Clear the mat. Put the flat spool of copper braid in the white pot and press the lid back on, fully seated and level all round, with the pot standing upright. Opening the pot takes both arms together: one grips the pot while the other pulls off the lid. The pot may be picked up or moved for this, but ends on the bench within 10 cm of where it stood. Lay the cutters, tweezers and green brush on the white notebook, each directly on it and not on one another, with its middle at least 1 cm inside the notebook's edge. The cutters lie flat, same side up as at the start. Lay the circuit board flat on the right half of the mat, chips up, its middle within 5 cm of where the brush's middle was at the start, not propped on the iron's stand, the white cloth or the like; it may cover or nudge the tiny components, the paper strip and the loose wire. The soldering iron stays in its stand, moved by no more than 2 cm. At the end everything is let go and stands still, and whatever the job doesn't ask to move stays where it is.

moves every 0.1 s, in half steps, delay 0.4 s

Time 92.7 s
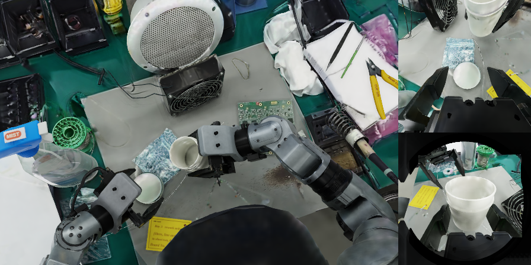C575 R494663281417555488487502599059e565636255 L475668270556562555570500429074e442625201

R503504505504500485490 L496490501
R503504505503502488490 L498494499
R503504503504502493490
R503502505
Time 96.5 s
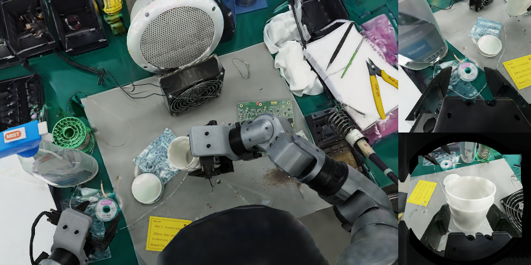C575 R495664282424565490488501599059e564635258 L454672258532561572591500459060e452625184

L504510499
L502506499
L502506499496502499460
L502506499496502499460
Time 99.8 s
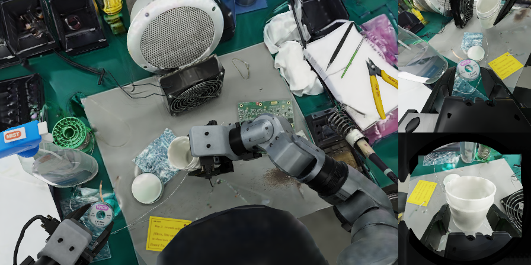C575 R495664282424565490488501599059e564635258 L457656257541558570576520439045e450617181

L544462553547546556490e483522539
L553462550549550557490e484520543
L559462543550552559490e484518545
L563466534550552561490e484514545
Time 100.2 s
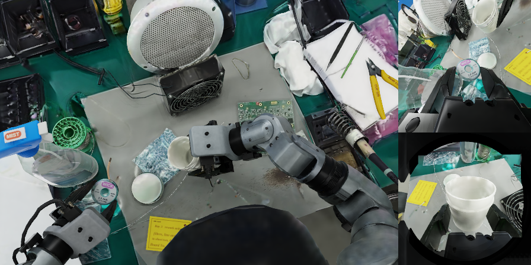C575 R495664282424565490488501599059e564635258 L460650267541552575553554434045e447621187

L565472526549552563490e485512546
L568478518547554565490e485508548
L567486514546554566490e484504550
L560496508542552565490e487502548
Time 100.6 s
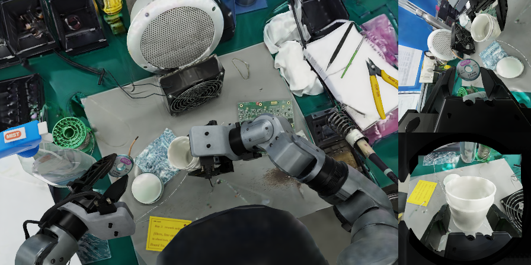C575 R495664282424565490488501599059e564635258 L470642276547542577511584447045e444624194

L553504504538550564490e487500546
L543510501535546561490e490496545
L533516501531542560490e489492541
L523520500528538557490e491492539
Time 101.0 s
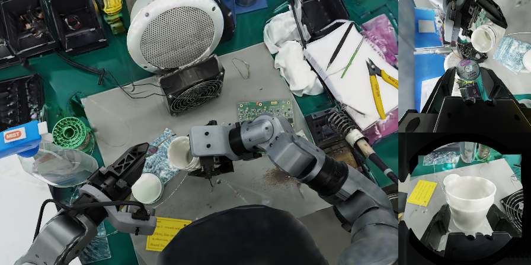C575 R495664282424565490488501599059e564635258 L481637280556539573465591478045e442626203

L514522502525534554490e492492535
L507520504522528549490e494490531
L502518507518522542490e495490528
L498516508515518535490e496490522
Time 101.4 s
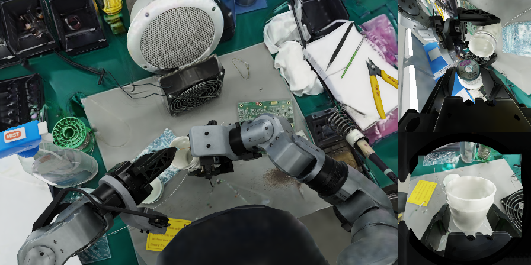C575 R495664282424565490488501599059e564635258 L488638280560546566433574509045e440625210

L496512507511512528490e497492518
L494508507507508519490e497494512
L496502505505504512490e498496508
L495500505502502507490
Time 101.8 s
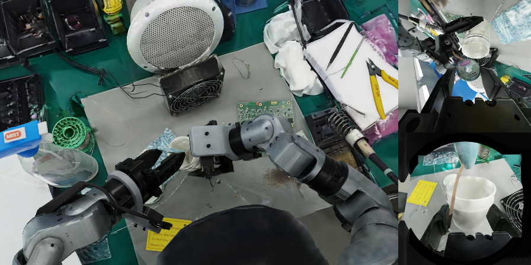C575 R495664282424565490488501599059e564635258 L489641280557553563420554528045e439624215

L496498505
L496496507
L496496507
L496498505
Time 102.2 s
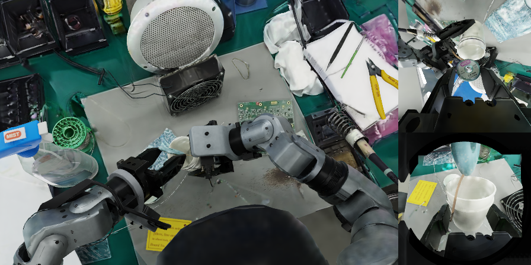C575 R495664282424565490488501599059e564635258 L489642280556555562418547532045e439623216

hold
hold
hold
hold
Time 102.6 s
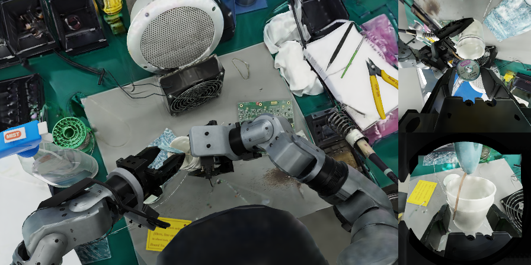C575 R495664282424565490488501599059e564635258 L488642281555556562417546532045e439623217

L504510501
L508522502
L509530505
L512534503
L508524502
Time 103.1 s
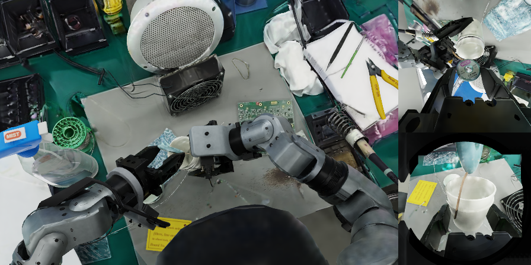C575 R495664282424565490488501599059e564635258 L488642281555556562417546532045e439624217

L511520499
L511518499
L509514498
L505508497
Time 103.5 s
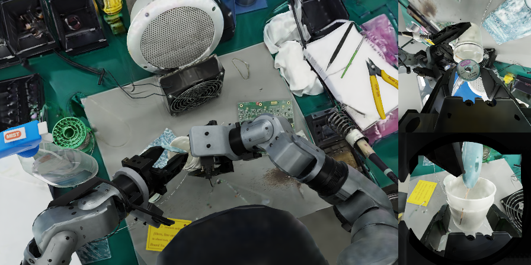C575 R495664282424565490488501599059e564635258 L490647282555556562417545532045e441626217

L505504497501500498520
L505502497501500498520
L505502497501500498518
L505500497
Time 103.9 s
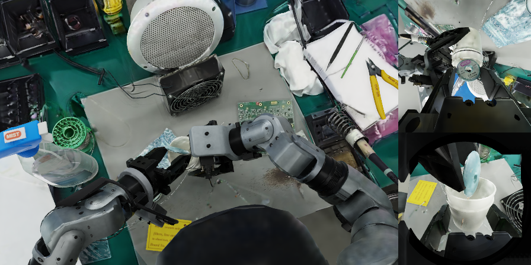C575 R495664282424565490488501599059e564635258 L491649282554556563417545532045e442628217

L503500497
hold
hold
R500498500498500506490 L494490500
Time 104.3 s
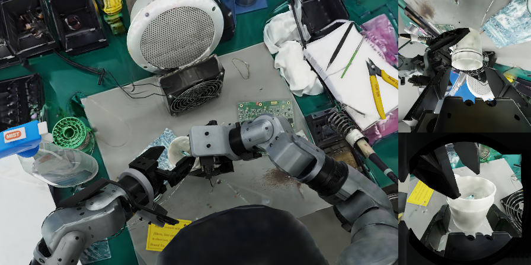C575 R495664282424565491488501599059e564635258 L491650282554556563417546532064e442628216

R500498500499500512490 L488478499
R499498502498500516490 L484470498
R498496499497500518490 L486466498
R498494501495500517490 L486468498
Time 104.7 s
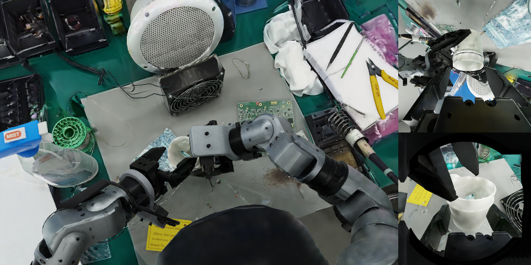C575 R495664282424564490488500599059e564635258 L491650282555555563417546532064e442628216

R500496500496502515490 L486470498
R500496500497502512490 L490478499
R501498498497500512490 L490482499500500500512
R500496500497500512490 L488482497500500500512
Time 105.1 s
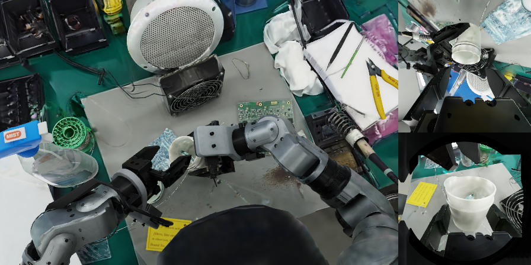C575 R494664282419557490488500599059e565636256 L488645281554555563417545532064e440625216

R500498500497500512490 L486482496500500500507
R501498498497500510490 L488480497
R501498498497500510490 L489484495
R501498498495502509490 L489486495
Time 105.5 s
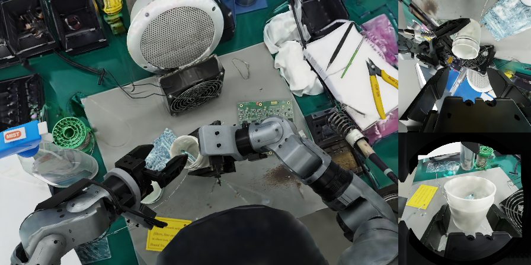C575 R494663282415552490488500599059e566637254 L486642281554556563417545532075e438622215

R499498498496502507490 L491488495
R499498498496500507490 L493488496
R501498498498500508490 L493490496
R501498498496500507490 L493490496
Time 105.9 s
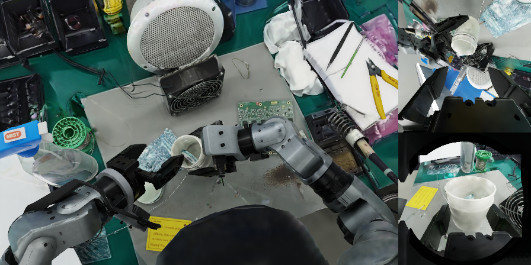C575 R494663282413548489488500599059e566637253 L484640280554556563417545532075e437620215

R501498498496500505490 L493490496
R501498498496500505490 L492490498
R501498498498502506490 L492492498
R501498498496502505490 L492492498
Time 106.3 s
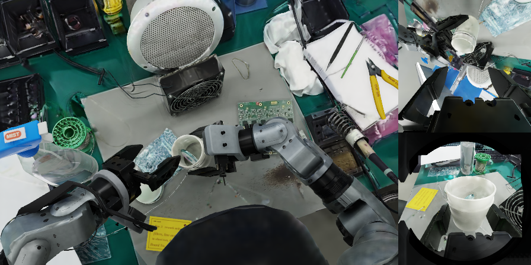C575 R494663282411545489488500599059e566638252 L483638280554555563417545532075e437618214

R500498500496500505490 L492492498
L492490498
R500498500501500504490 L492492498
R498496499499500510490 L494494498473472468500
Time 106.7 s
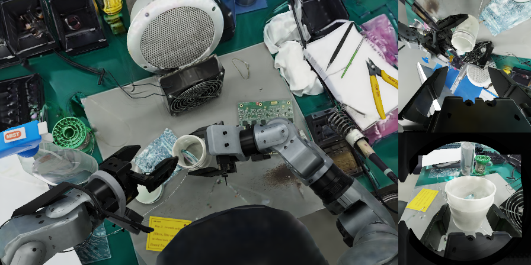C575 R494663282410542489488500599059e566638252 L483637279555555563417545533075e436617213

R498496499498500516490 L496496501448448438500
R500498500497500520490 L498494501429428417500
R502498501497500520490 L498498501424426413500
R502498499497500518490 L500498500423424411500
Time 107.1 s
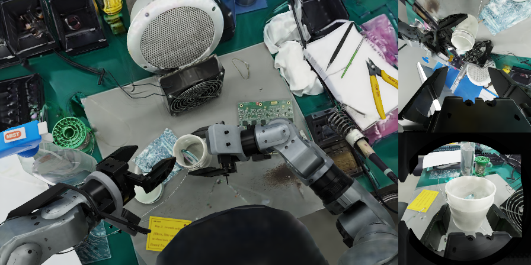C575 R494662282409540489488500599059e565638251 L482636279554556563417549528075e436617212

R502496499497500518490 L500498500425426411500
R502496499497500518490 L499498498424426413500
R500496500497500520490 L498498499424426413500
R502500499498500514490 L497500497447450442500
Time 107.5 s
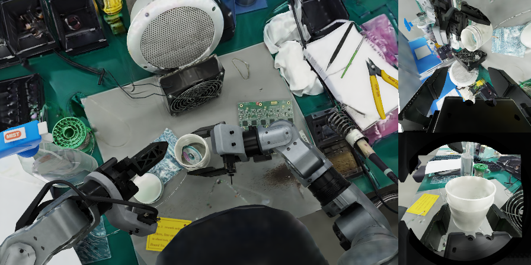C575 R494662282405529488488501599059e564639250 L481636279554555564452582469075e437619209

R502502499500500506490 L497504497472476474500
L497502497493494496500
hold
hold
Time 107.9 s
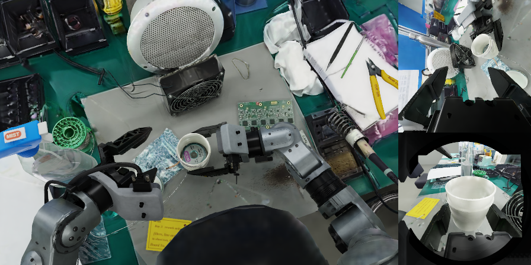C575 R493661282402518488488501599059e563640249 L482635279555554564514569429075e439623208

hold
hold
hold
hold
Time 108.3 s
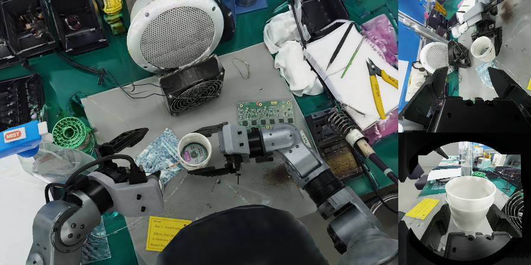C575 R494661282402518488488500599059e563640249 L481636279554555563517566427075e439624208

hold
L498514499491498494500e501502498
L491550495472486474500e505504489
L481598485449470453500e509510475
L475638468430454437500e513512466
L471650455426446436500e516512465
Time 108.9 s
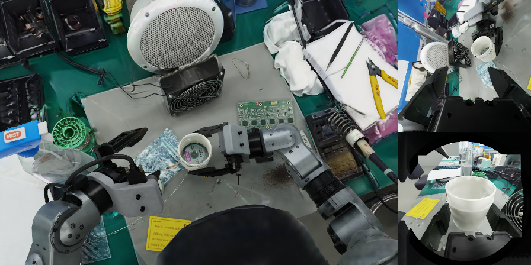C575 R494661282402518488488500599059e563640249 L481636279554555563518566427075e440624207

L473638447432446446500e513508468
L481598455452458462500e510506478
L494550476476478481500e505502489
L503516490492492492500
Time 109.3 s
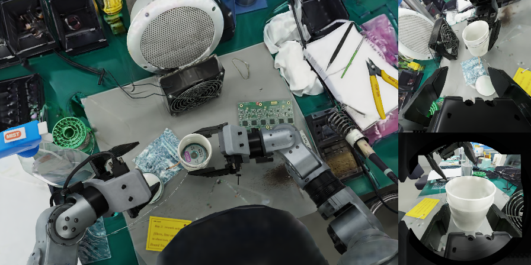C575 R494661282402518488488500599059e563640249 L476657274558560556552526419075e441625203

L505504497
L504500499
L505502497
L507500498
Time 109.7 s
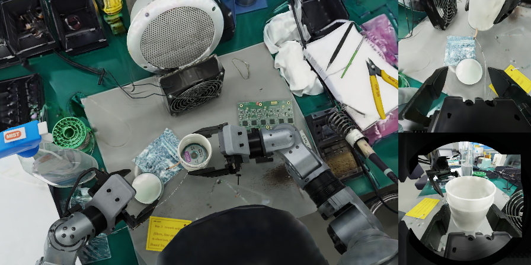C575 R494661282402518488488500599059e563640249 L473669269557562554569500427075e443625200

L504500499
L504500499
hold
hold
